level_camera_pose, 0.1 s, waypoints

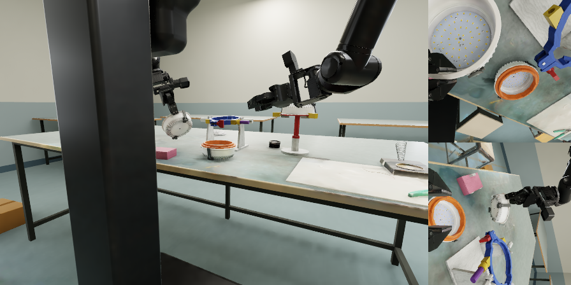R 143 6 765, -74 32 60, 67 20 72, 39. L -178 39 971, 42 76 -49, 12 -59 -80, 8. Camera 212, 0 18 98, 100 0 0
R536502441426532560567520572039 L456510493542576451512441420008

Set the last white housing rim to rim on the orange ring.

R531502443426529560567523571040 L463503490553561441511426434000
